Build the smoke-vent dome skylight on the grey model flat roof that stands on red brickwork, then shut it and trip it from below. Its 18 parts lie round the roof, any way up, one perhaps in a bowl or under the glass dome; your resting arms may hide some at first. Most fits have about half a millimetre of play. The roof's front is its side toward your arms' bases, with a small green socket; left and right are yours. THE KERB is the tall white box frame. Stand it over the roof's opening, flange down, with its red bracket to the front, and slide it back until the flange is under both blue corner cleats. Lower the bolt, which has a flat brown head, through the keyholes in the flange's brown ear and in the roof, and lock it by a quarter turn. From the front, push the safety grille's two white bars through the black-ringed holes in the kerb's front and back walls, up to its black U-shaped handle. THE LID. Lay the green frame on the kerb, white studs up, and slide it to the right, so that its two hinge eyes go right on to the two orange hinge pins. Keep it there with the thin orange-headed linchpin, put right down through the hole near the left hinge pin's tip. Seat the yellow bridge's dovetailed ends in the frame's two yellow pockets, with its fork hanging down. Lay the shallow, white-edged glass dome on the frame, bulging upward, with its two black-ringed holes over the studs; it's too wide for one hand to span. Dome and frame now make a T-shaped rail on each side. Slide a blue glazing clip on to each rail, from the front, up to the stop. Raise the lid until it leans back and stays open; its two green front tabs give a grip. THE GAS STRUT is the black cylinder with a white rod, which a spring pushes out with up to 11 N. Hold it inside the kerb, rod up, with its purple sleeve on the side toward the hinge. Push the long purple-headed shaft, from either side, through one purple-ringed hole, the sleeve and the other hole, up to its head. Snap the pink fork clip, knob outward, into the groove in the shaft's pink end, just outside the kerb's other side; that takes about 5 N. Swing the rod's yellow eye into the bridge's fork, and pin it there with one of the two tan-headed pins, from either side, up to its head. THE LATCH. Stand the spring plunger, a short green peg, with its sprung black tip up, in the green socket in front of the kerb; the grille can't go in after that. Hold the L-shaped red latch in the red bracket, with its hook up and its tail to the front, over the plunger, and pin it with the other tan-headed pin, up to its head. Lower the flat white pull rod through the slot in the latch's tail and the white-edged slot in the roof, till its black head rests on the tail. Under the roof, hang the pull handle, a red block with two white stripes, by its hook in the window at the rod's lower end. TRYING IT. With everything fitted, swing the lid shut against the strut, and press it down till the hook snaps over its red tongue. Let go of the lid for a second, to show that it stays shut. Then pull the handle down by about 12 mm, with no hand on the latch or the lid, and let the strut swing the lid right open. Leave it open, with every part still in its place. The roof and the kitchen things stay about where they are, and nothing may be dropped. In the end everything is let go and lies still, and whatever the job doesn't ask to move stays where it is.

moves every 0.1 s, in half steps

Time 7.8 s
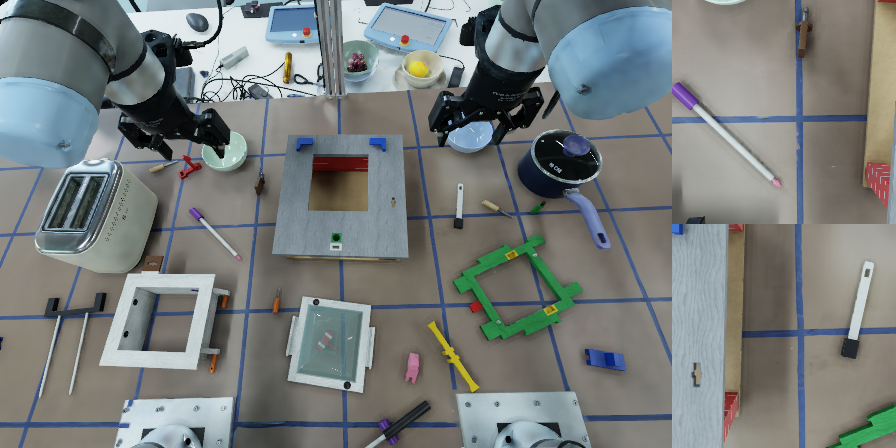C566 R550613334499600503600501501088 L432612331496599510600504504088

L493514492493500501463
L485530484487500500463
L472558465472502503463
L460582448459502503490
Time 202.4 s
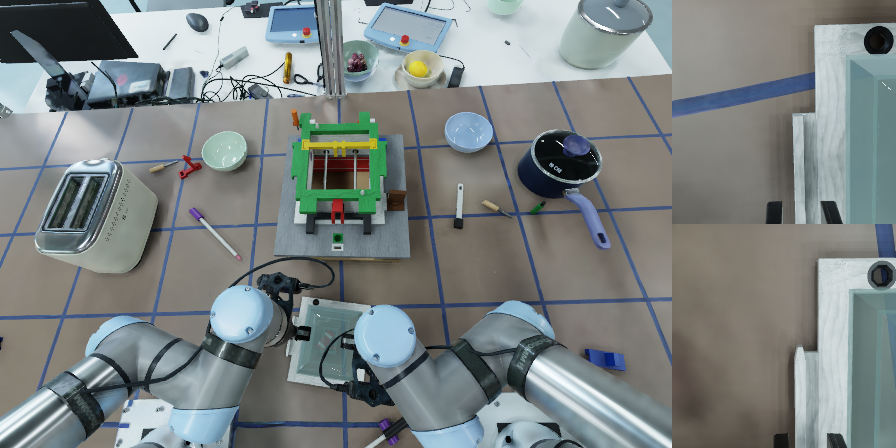C566 R510686255500600500401500514021 L461685263500600500599500486020

R501542503 L500542500
R501546503 L500546500
R501544503 L500544500
R501540503 L500542500
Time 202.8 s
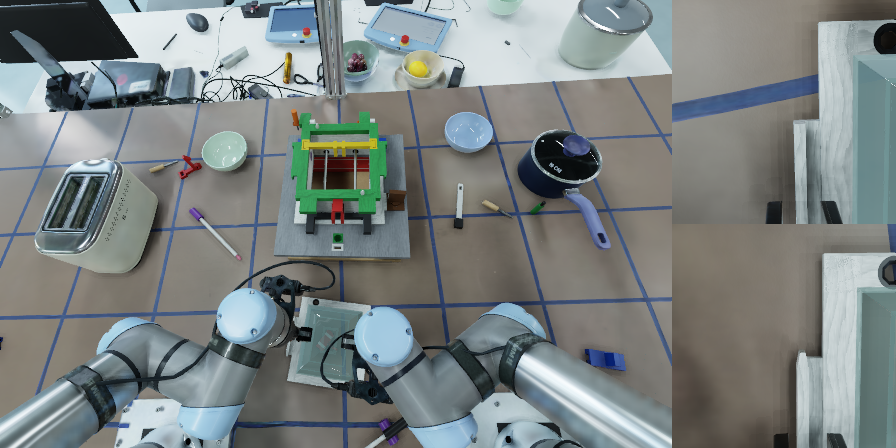C566 R510691256500600500401500514021 L461691263500600500599500486020

R501534503 L500534500
R502526501 L500528500
R502520501 L500520500
R502514501 L500516500
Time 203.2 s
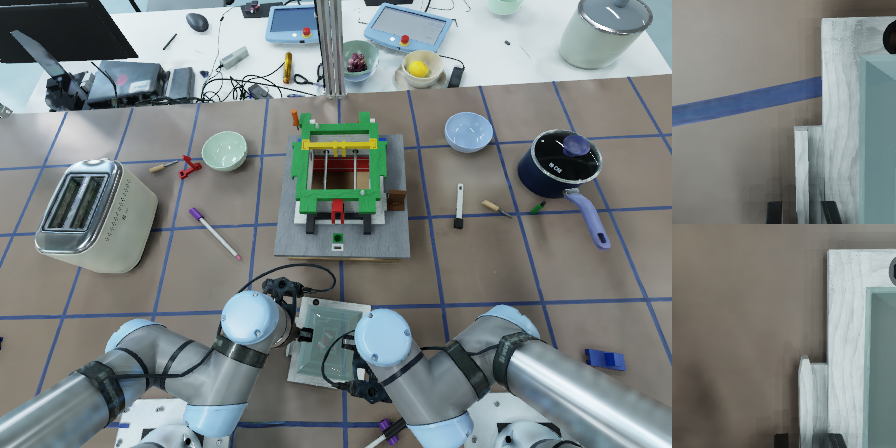C566 R510695256500600500401500514021 L461695263500600500599500486020

R501510503 L500510500
R499506502 L500506500
hold
hold
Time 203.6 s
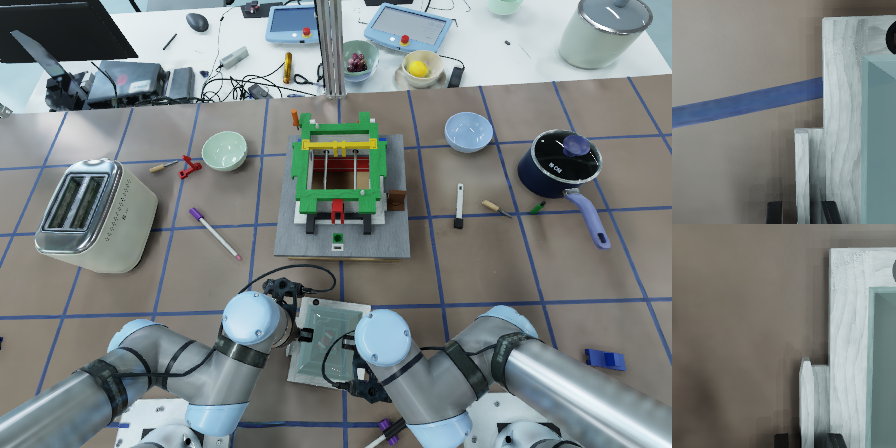C566 R510696256500600500401500514021 L462696263500600500599500486020

hold
R499500502498500499480 L498500499500502500480
R502498501498500499480 L498500499500502500480
R500498500498500499480 L500500500500502500480
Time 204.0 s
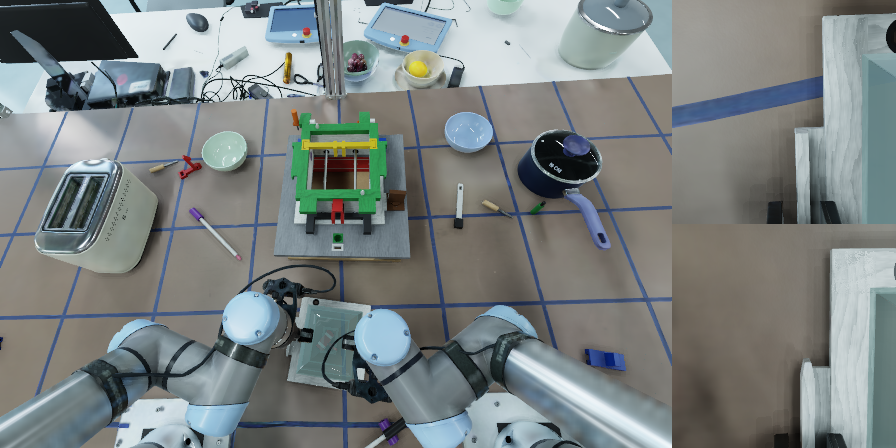C566 R510696255500600500401500514014 L461696263500600500599500486013

R499498502
R499498502500500500493 L500500500500500500495
R501498503500500500495 L500498500500500500495
R501500503500500500495 L500498500500500500495
R501500503500500500495
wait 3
R500498500 L500498500
R500496500 L500496500
R500490500 L500490500
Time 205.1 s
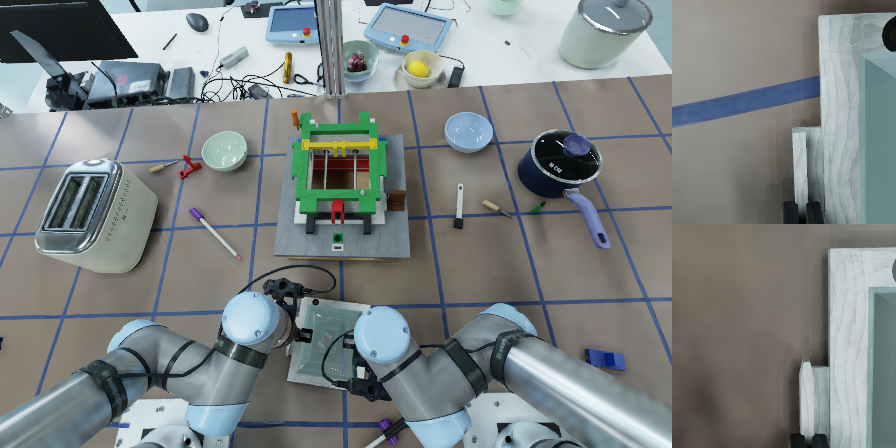C566 R510696256500600499401500514006 L462696263500600500599500485006

R500486500 L500486500
R500480500 L500480500
R500476500 L500476500
R500474500 L500474500
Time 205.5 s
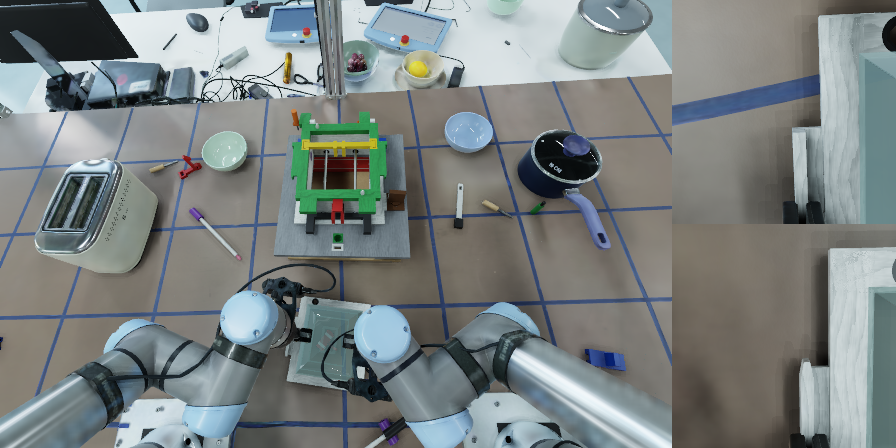C566 R510694256500600499401500514006 L462694263500600500599500485006

R500472500 L500472500
R500474500 L500474500
R500476500 L500476500
R500482500 L500482500
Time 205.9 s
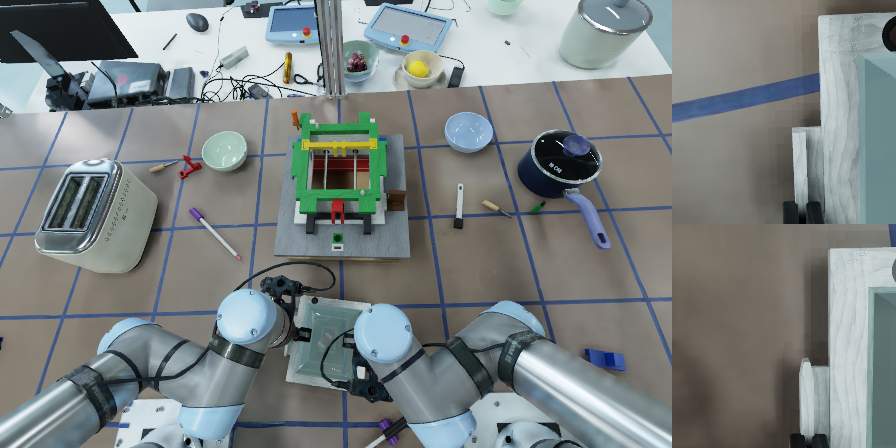C566 R510691256500600499401500514006 L462691263500600500599500485006

R498488499 L500488500
R498494499 L500492500
L500496500
hold
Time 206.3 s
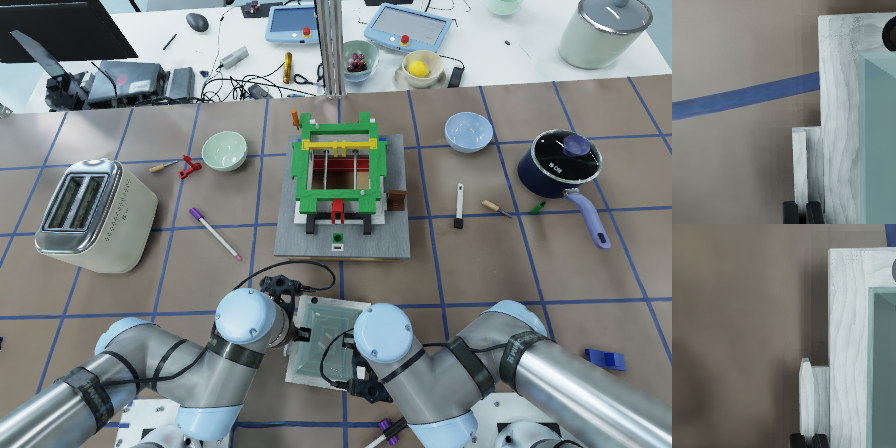C566 R510690256500600499401500514006 L461690263500600500599500485006

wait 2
R500490500 L499490502
R501482498 L499482502
R501462498 L500462500
R501446498 L500446500
R500424500 L500424500
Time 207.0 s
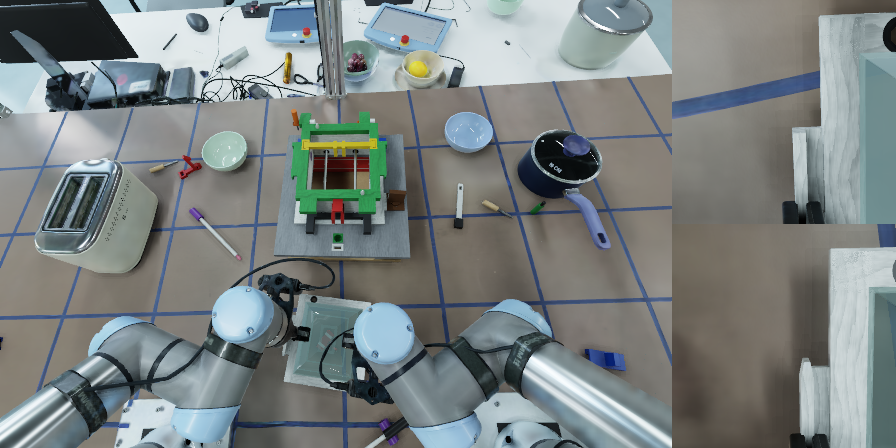C566 R510686256500600499401500514006 L461686263500600500599500485006

R500406500 L500406500
R499388502 L499388502
R499376502 L501374503
R500366504 L500366504
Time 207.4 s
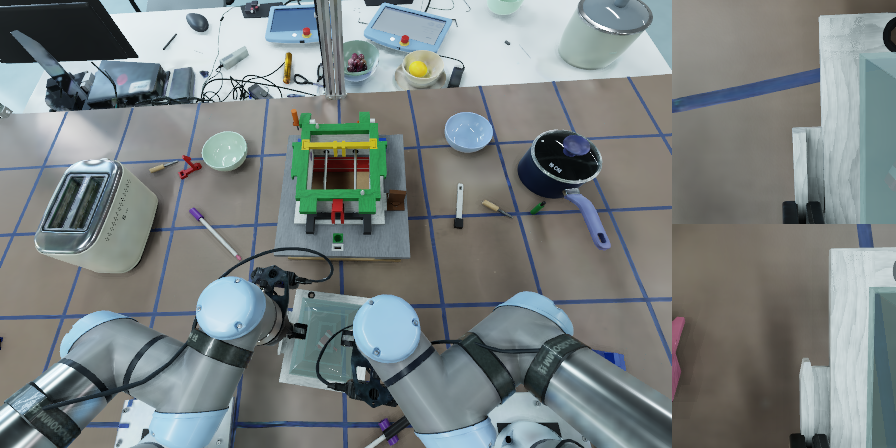C566 R510674256500600499401500514006 L461673263500600500599500485006

R501360507 L501360507
R501358512 L501358512
R501358516 L502358514
R502358523 L503358521
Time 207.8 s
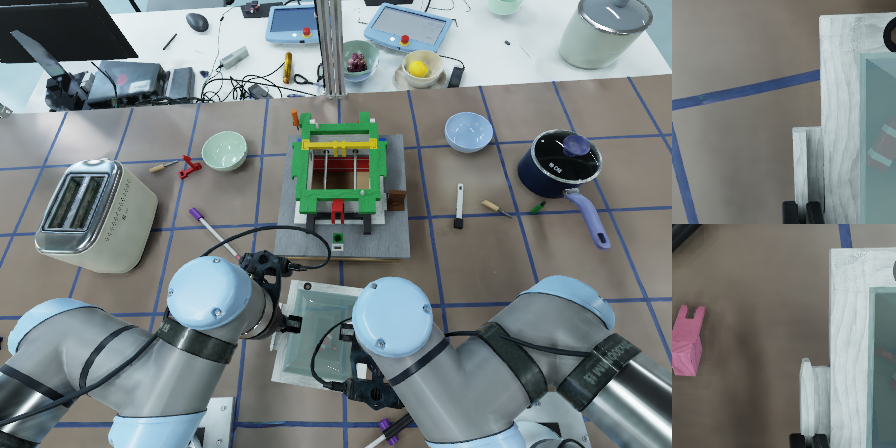C566 R510657257500600499401501514006 L461657264500600500599500486006

R502360529 L504360529
R503362541 L505362537
R503366550 L505366546
R505372564500498500495 L507372561500498500495
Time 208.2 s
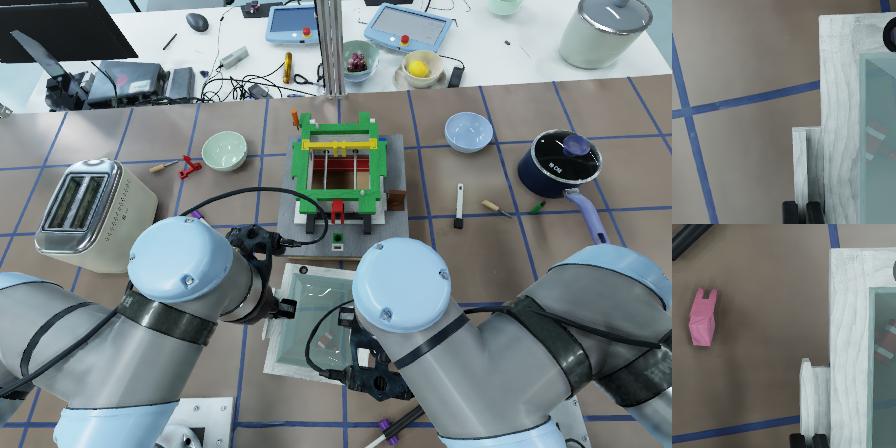C566 R510640262501600499401501514006 L462640269500600500599500486006

R507378576 L509380570
R508390592500496500495 L510392584500496500495
R507400603 L511400595
R509414614501496503495 L512414607500496500495
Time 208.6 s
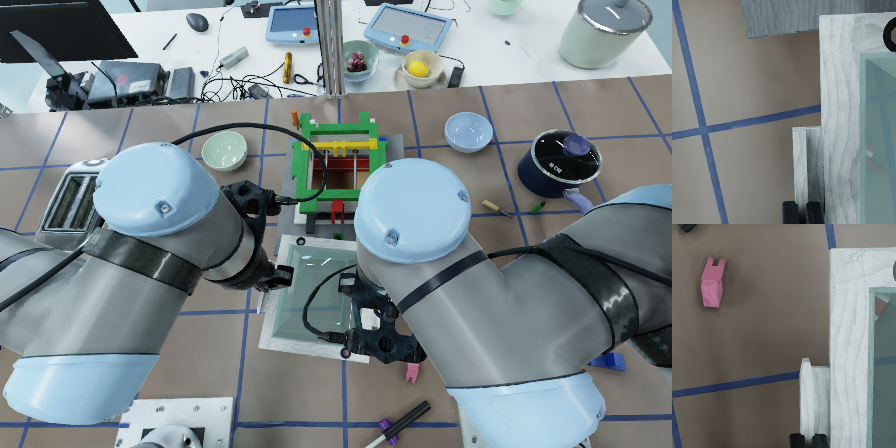C566 R511628270501600499401501513006 L462628277499600500599501487006

R509424623 L513424614
R510438630501496503495 L514438621500496500495
R511448637499494502495 L513448628500496500495
R511460642 L514460630500494500495
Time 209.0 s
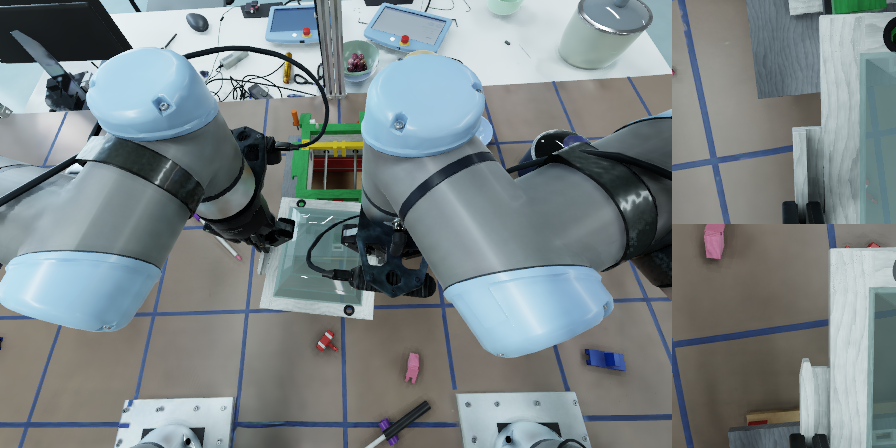C566 R513619287500600500401500511006 L464618293499600500599501489006

R510468644 L515470635
R511480646499494502495 L516480637
R511488646 L516488637498496499495
R511496646 L516496637498496499495
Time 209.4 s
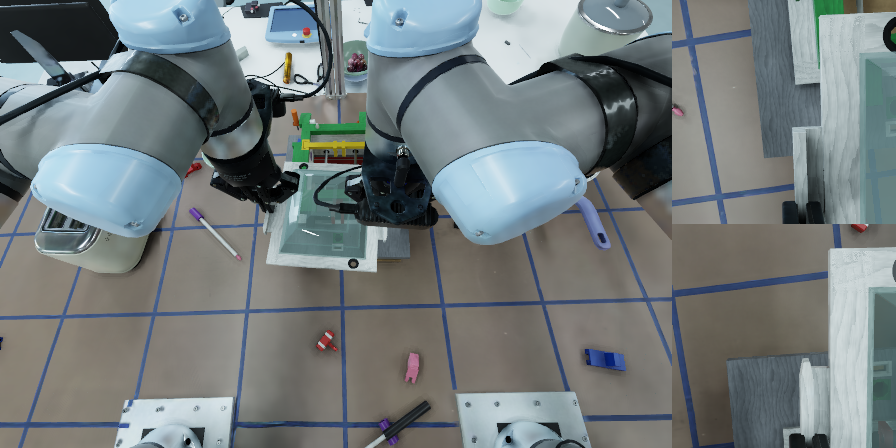C566 R514616302500600499400500509006 L465615307499600500600501490006

R510502648501494503495 L516504637499494497495
R511512646 L516512637
R511518646 L517520638
R512528645502494501495 L516530636500496500495
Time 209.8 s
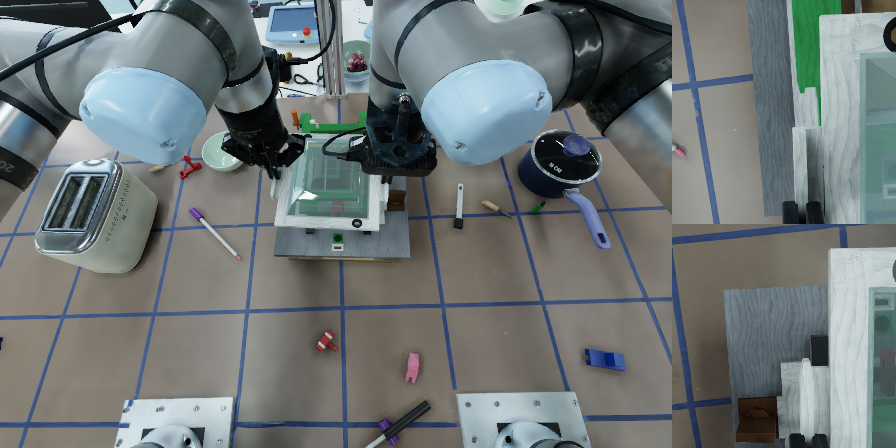C566 R516616322500600500400500507006 L467615325499600500600501493006

R510536644 L517538634500496500495
R510546630 L516546622
R509552619500496500495 L515554611500496500495
R506558596 L511558589
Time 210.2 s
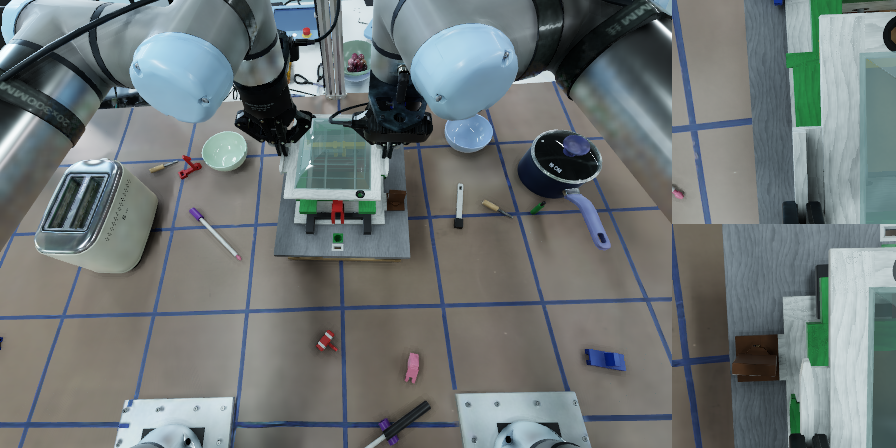C566 R517621337500600500400500506006 L468620340499600500600501494006

R506560578 L511562571
R503556554 L508556550
R501552536 L506552534
R501538522 L506538520
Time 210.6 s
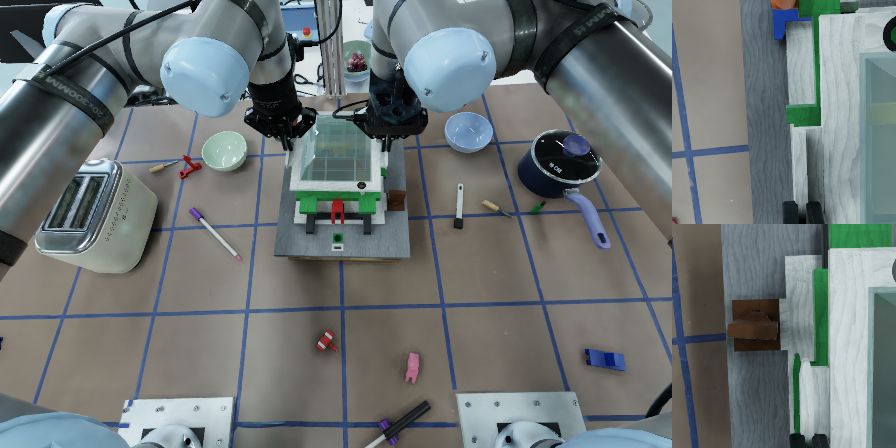C566 R518627344500600500400500505006 L469626347499600500600501495006

R499526513 L504526511
R499518506 L505518504
R498510504 L504512502
R499508502 L504508500
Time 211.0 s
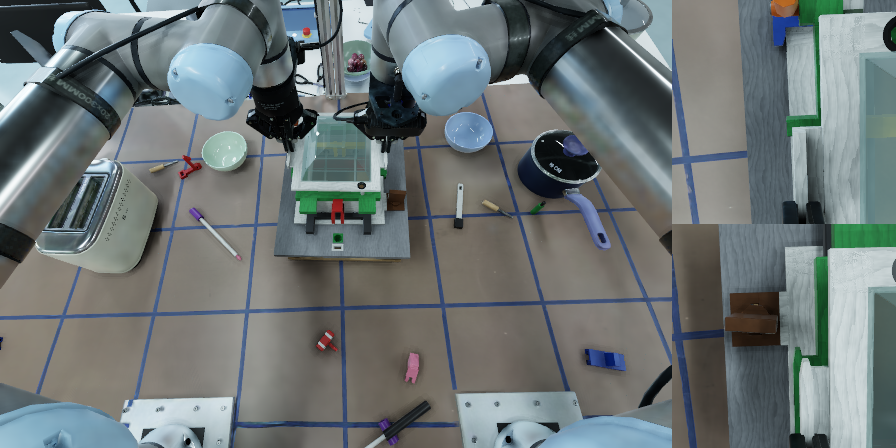C566 R518629346500600500400500505006 L469628348499600500600501495006

R499506502 L504508500
R499506502 L504506500
R497506501 L504506500
R500508500500498504495 L504506500
R503508499 L505504498499500502495
R503514499 L505510498
R501516498 L505514498
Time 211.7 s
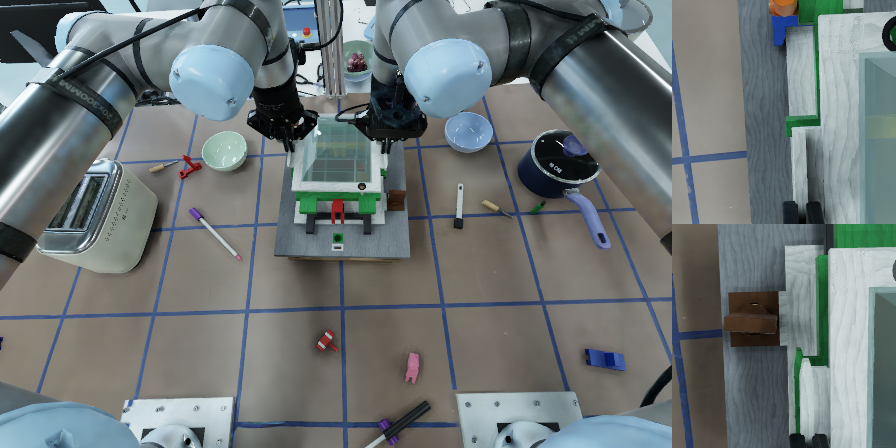C566 R518630346499600500400499504006 L469629348498600500600502495006

R501516498 L504516500
R500518500 L503518499
R500516500 L503518499
R500512500 L503516499
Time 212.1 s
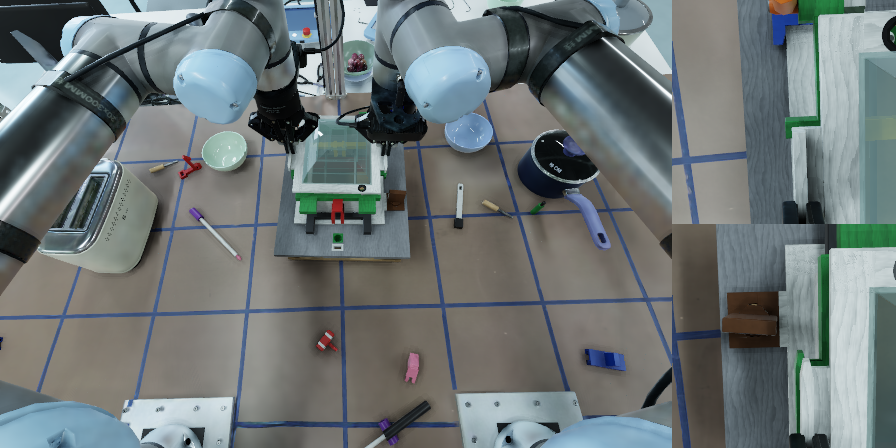C566 R518632346499600500400499504006 L469630348498600500600502495006

R500510500 L503514499
R500506500 L503510499
R500506500 L503508499
L503506499
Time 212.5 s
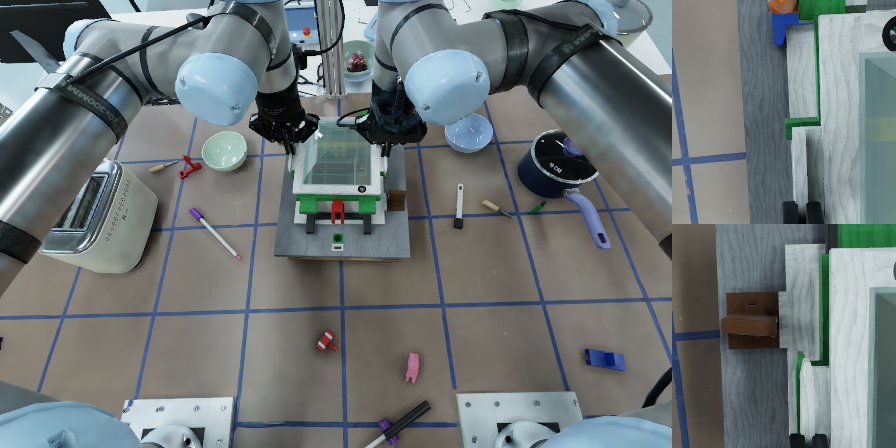C566 R518633346499600500400499504006 L469631348498600500600502495006

L503506499
L504506500
L504504500
L503504499
L503504499
L502504501
R500502500 L504506500
R500504500 L504508500
R500508500 L504512500
R500510500 L503512499
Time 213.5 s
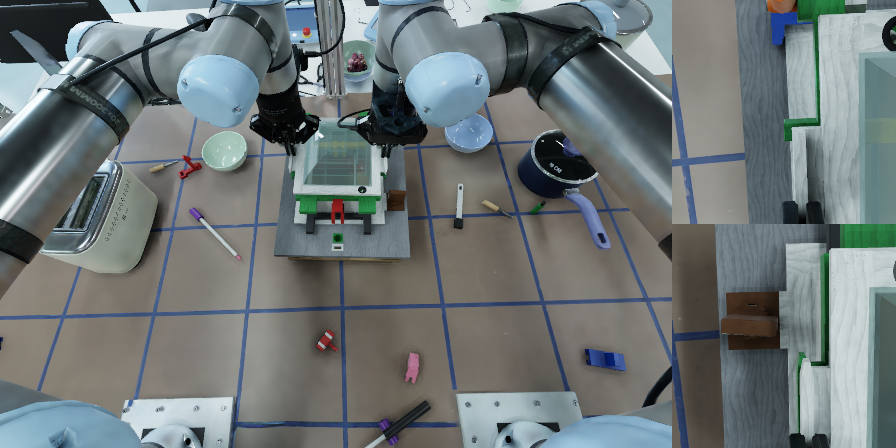C566 R518634346498600500400498504006 L469632348498600500600502495006

R500510500 L503514499
R500510500 L503514499
R500510500 L502514501
R500508500 L502512501
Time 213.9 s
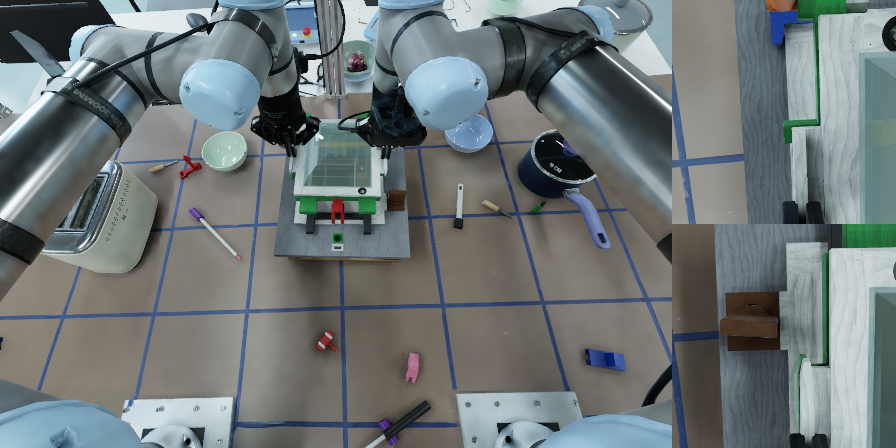C566 R518635346498600500400498504006 L469633348498600500600502495006

R500508500 L502512501
R500506500 L503510499
R500504500 L503508499
L503506499
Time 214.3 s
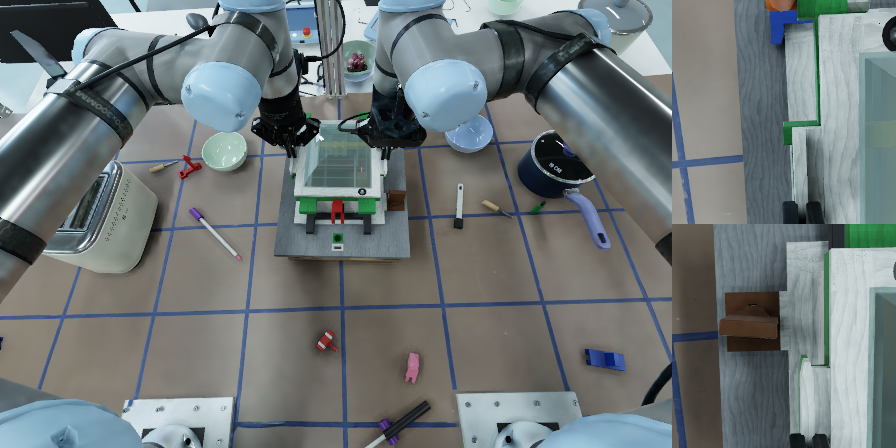C566 R518635346498600500400498504006 L469634348498600500600502495006

L503504499
L503504499
L503504499
L503504499
L503504499
R498502499 L502504501
L502506501
R498504499 L502506501
R498506499 L502508501
R498506499 L502508501
R500500500 L500500500
hold
R501498498 L498498499
R501496498
R502494496
R502494496
R501494498500500500514 L498498499500500500514
R501494498500500500512 L500498500500500500512
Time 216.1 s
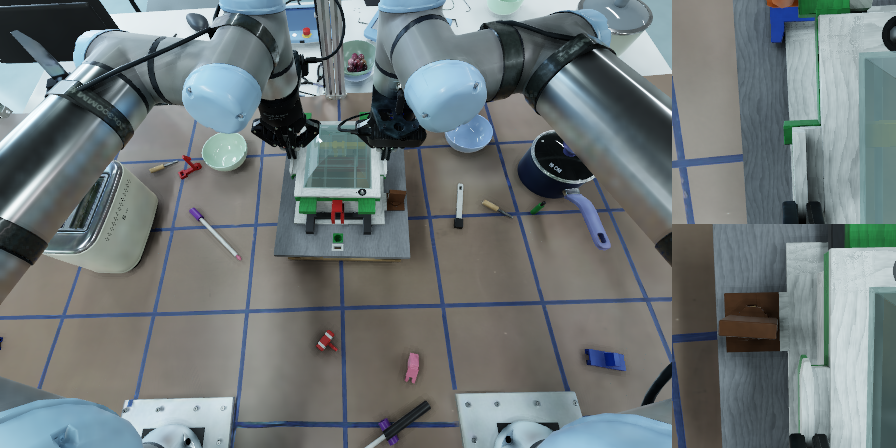C566 R518636346498600500400498504006 L469634348498600500600502495006

R501494498500500500512 L500498500500500500512
R501496498500500500512 L500498500500500500512
R503478499 L499480502
R502462501 L499462502
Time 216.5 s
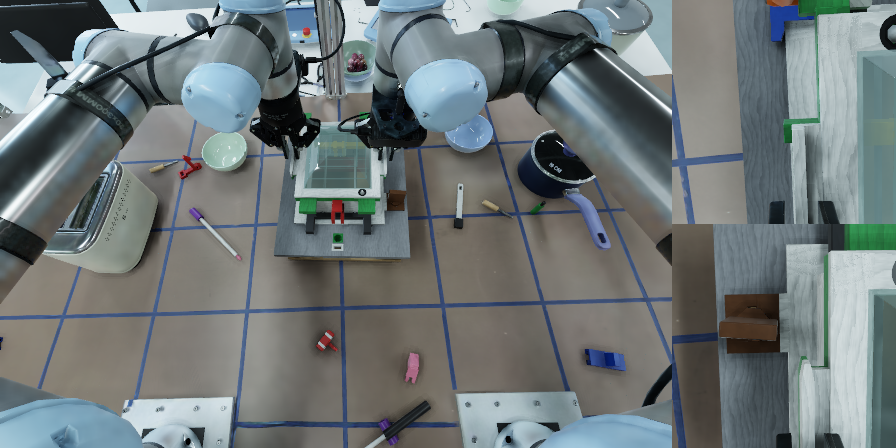C566 R518635345498600500400498504018 L469633348498600500600502495018

R502436501 L501436503
R502416501 L502416501
R532432502497516496500 L473412512499498502500
R565454504496532494500 L446414521497496505500
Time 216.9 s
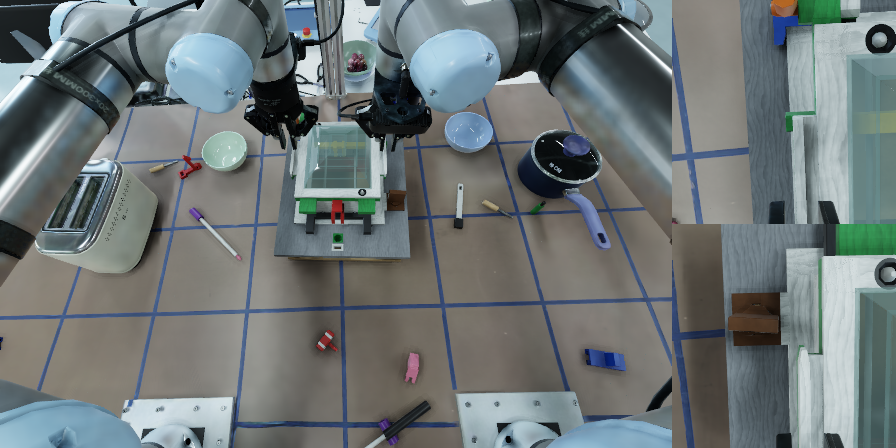C566 R519627346498600500400498506018 L468625348498600500600502495018

R607490501492554489500 L398428534494494508500
R643518500489572486500 L360442545492494512500
R673542492486588482500 L324462551488492512500
R694560482483600479500 L297478551487490514500
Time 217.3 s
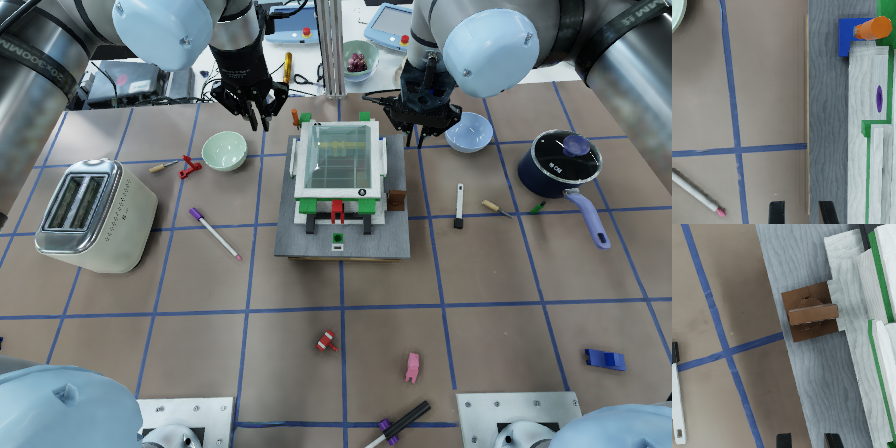C566 R535628346503600496405504532018 L454617353494600497600506498018

R706568470482608476500 L280490546484490515500
R712574462482612476500 L270502539482490514500
R712574447483614475500 L265510527481490513500
R712574438482616472500 L262516519481490513500
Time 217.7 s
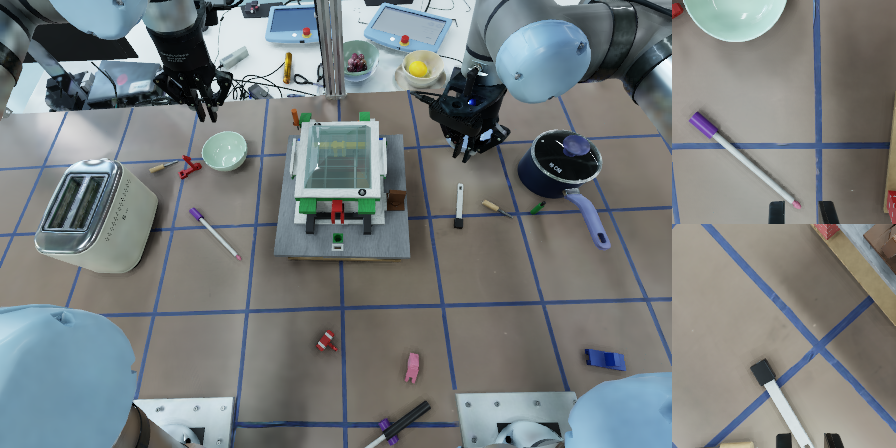C566 R560636342508599486430516570018 L427616358489599490599512502018

R708574423483616470500 L260520508479490512500
R705572415482618467500 L260524499478490510500
R699572400483618466500 L262528486478490510500
R695570390482618463500 L264532476477490507500
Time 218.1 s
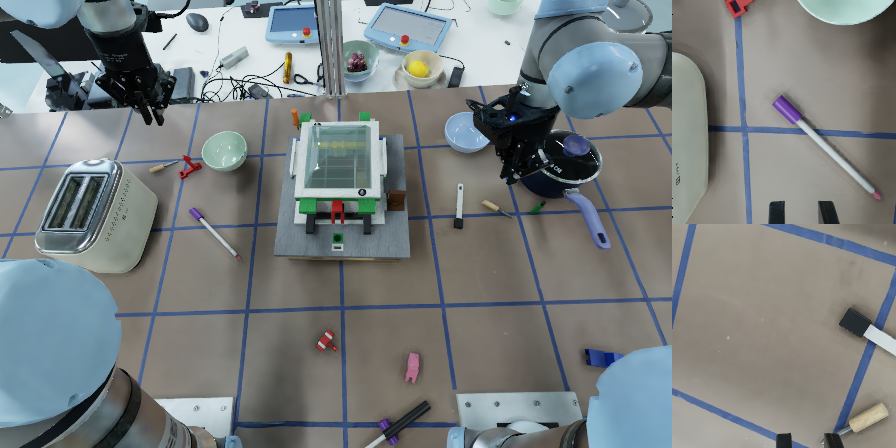C566 R585645333511596474474528592018 L398618358485597481599516504018

R688568376480620462500 L265536464477490507500
R681566366479620459500 L267538456476490504500
R670564352478620457500 L270540444477490502500
R663562344477620454500 L273544434475490502500
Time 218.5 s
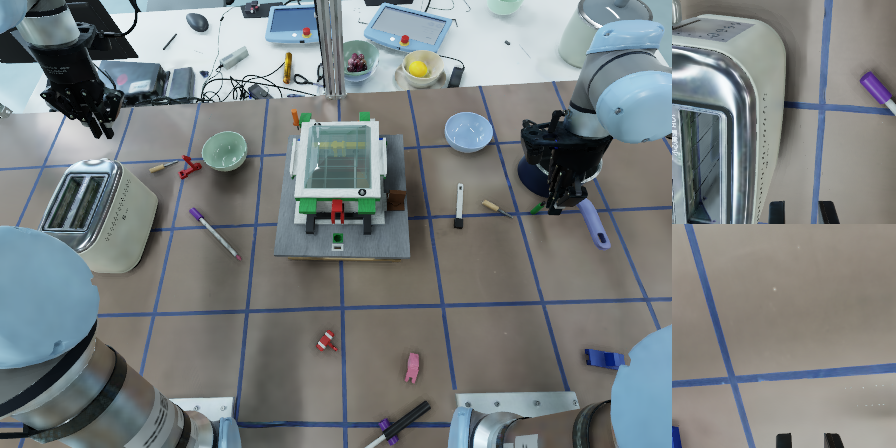C566 R607653317510591461526536590018 L370622353484594471598519507018

R651560332476620451500 L278546423476490500500
R642558323474622451500 L280550413474490499500
R626554314472620447500 L287554403475490497500
R614552308470620446500 L290558396474490494500
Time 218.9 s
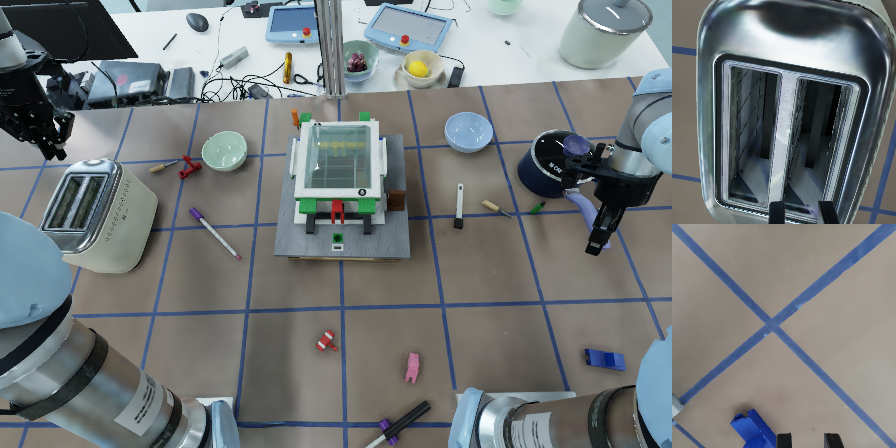C566 R625659297505585448573533560018 L344627343485591461598520509018

R595546310470614446500 L297560386474490494500
R580542314469608448500 L301564377475490493500
R561536330469596453500 L310566368476492491500
R548532344470586455500 L315570361475492488500
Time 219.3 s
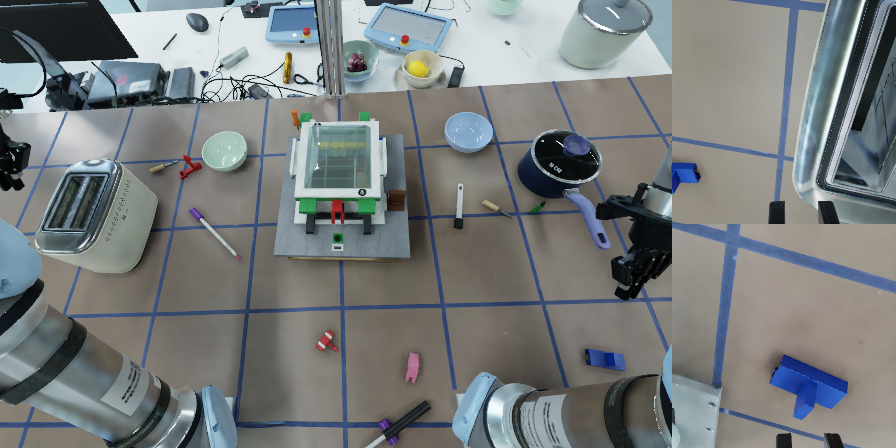C566 R635665275496578437597520517018 L320634329490587452598518511018

R534526366474572461500 L323572354475492488500
R524522383476562467500 L328576347475490486500
R516516408481548474500 L336580340478490485500
R510512427485538480500 L343582334478490485500
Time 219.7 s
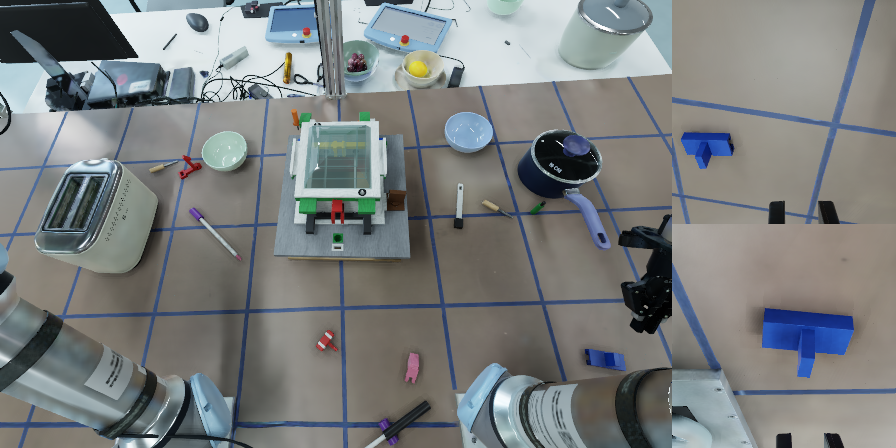C566 R639667261489572432599505489018 L299642311496582443598514513018

R505508452489524486500 L354586331479490484500
R502506468493516492500 L363590326480490482500
R499504482495508496500 L378592331480490482500
R500502491 L391592337482492481500
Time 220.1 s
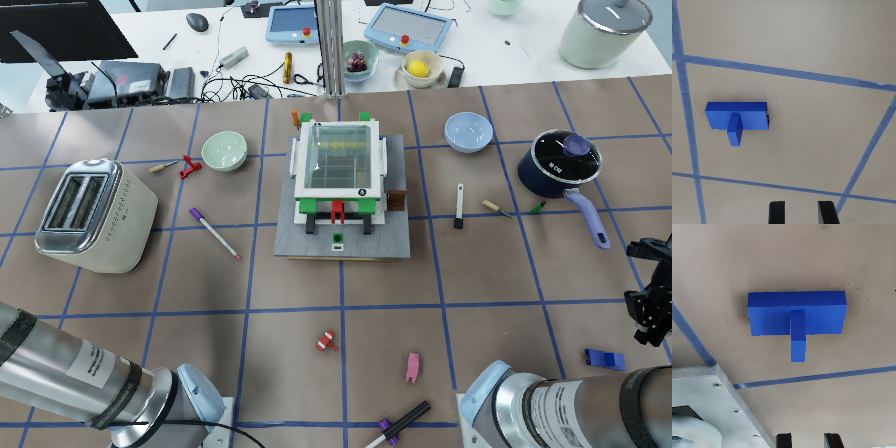C566 R639668257486571431598501481018 L284650294503578437598509516018

R500500496 L408588351486492482500
R500500496 L422584364487494485500
L438578387489494486500
L450572404490496489500
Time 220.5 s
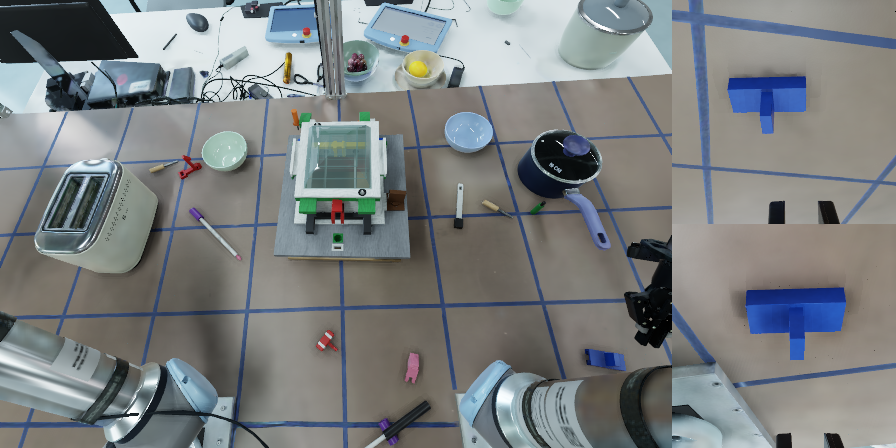C566 R639668256486570430598500480018 L273660276511574433598503519018

L464564426493496490500
L473554443494498493500
L484540464497498496500
L490528478
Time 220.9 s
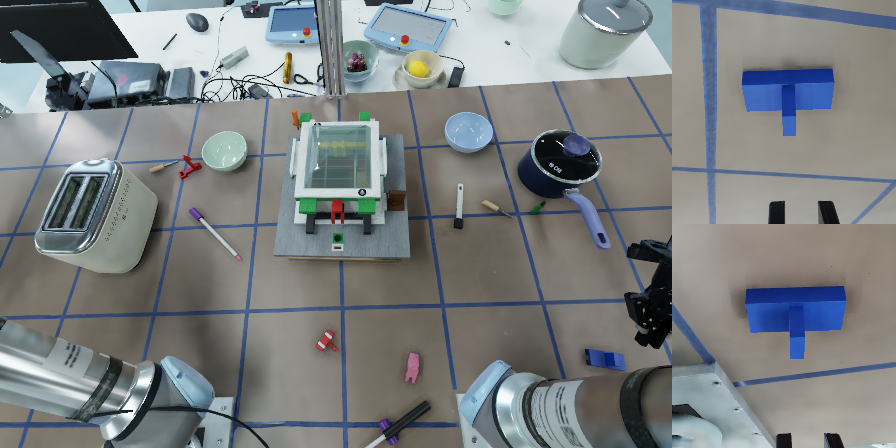C566 R639668256486570430598500480018 L268667268514571431598500521018

L494518489
L496512494
L497508496
L499506497
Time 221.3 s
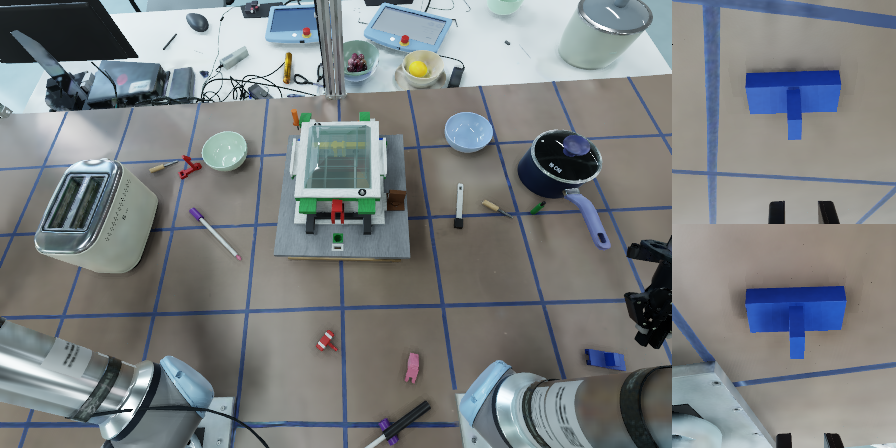C566 R639668256486570430598500480018 L268669266515571431598500521018

L501504498
hold
hold
hold
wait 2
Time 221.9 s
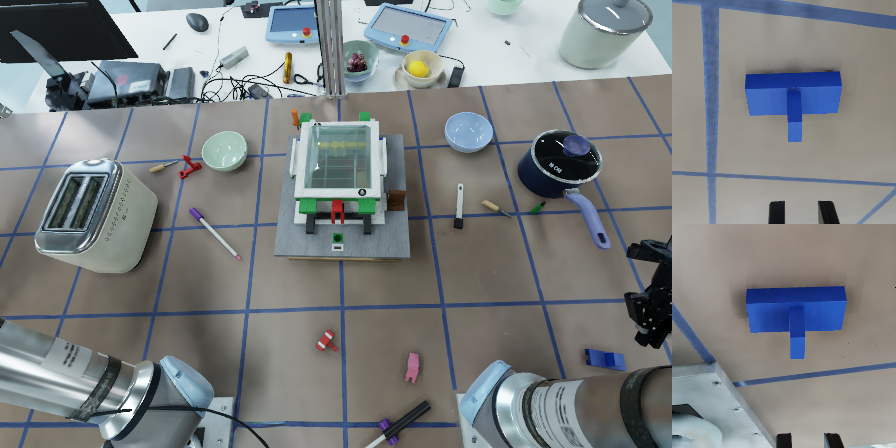C566 R639668256486570430598500480018 L268669266515571431598500521018

R499516497500500500511
R499532493500500500511
R496560485500498500511
R494584475500498500511
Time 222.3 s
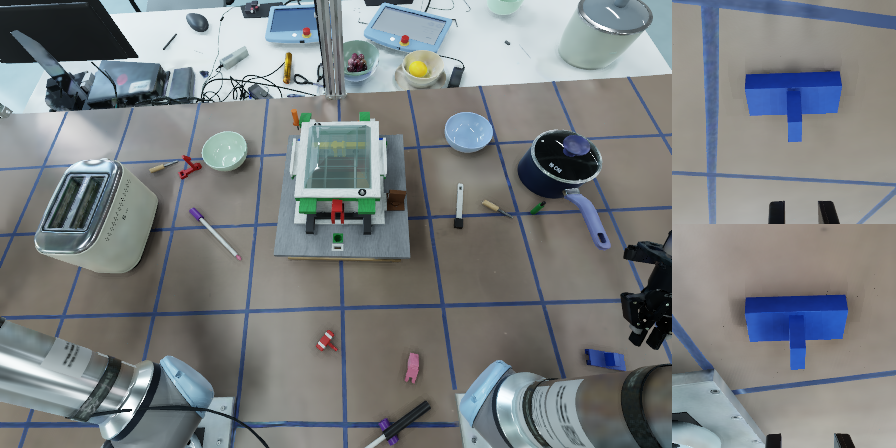C566 R639671255486570430598500481028 L268669266515571431598500521018

R494594471
R494598466500496500500
R492590461
R491580454
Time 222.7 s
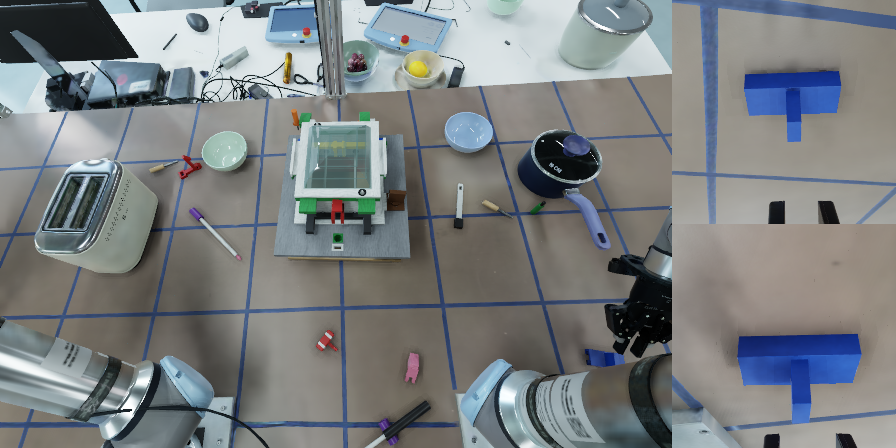C566 R639681252487571430598500482029 L268669266515571431598500521018

R490564456
R491550458
R492534470
R494522480
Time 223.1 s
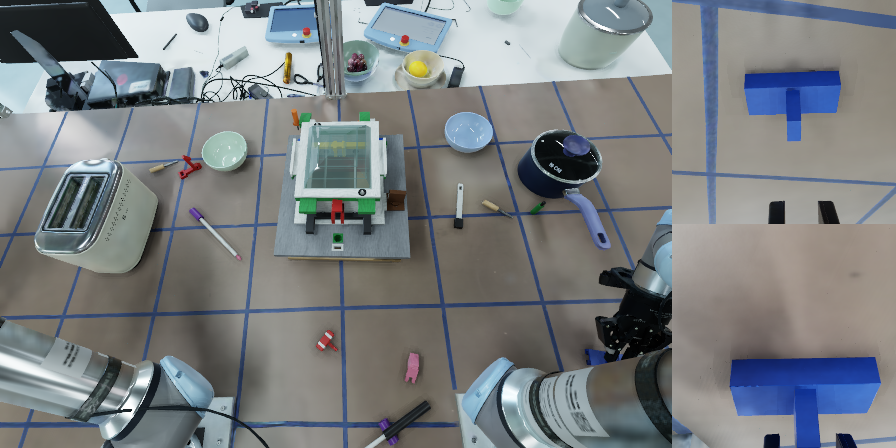C566 R638689247488571430598500483029 L268669266515571431598500521018

R497512488
R499506493
R500502496
hold
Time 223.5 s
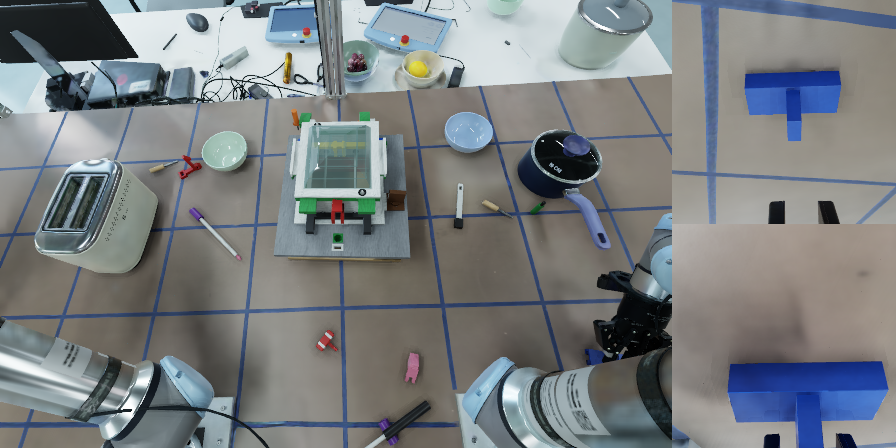C566 R637690246488571430598500483029 L268669266515571431598500521018

hold
hold
hold
R499498502500500500472
R501498503500500500472
